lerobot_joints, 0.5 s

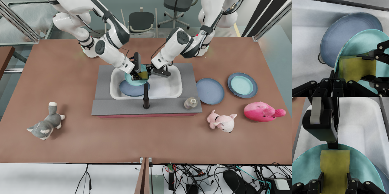R joints 21 11 26 -123 36 147 -74, 398 -29 218, -6 50 -86, 100 4 -5, 44. L joints -22 8 -27 -126 -25 149 -27, 389 39 223, 0 -43 -90, 0 -90 43, 4. Camera 826 24 937, -34 -2 -94, 0 100 -2
{"right_j1.pos": 21.1, "right_j2.pos": 11.3, "right_j3.pos": 25.7, "right_j4.pos": -122.5, "right_j5.pos": 35.7, "right_j6.pos": 146.9, "right_j7.pos": -73.7, "right_grip.pos": 49, "left_j1.pos": -21.9, "left_j2.pos": 8.3, "left_j3.pos": -27.0, "left_j4.pos": -125.8, "left_j5.pos": -25.0, "left_j6.pos": 149.0, "left_j7.pos": -27.5, "left_grip.pos": 4}

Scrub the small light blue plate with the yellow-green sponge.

{"right_j1.pos": 20.7, "right_j2.pos": 13.0, "right_j3.pos": 25.1, "right_j4.pos": -119.9, "right_j5.pos": 36.0, "right_j6.pos": 145.8, "right_j7.pos": -74.4, "right_grip.pos": 5, "left_j1.pos": -21.9, "left_j2.pos": 8.3, "left_j3.pos": -26.6, "left_j4.pos": -125.6, "left_j5.pos": -24.8, "left_j6.pos": 149.4, "left_j7.pos": -27.6, "left_grip.pos": 0}
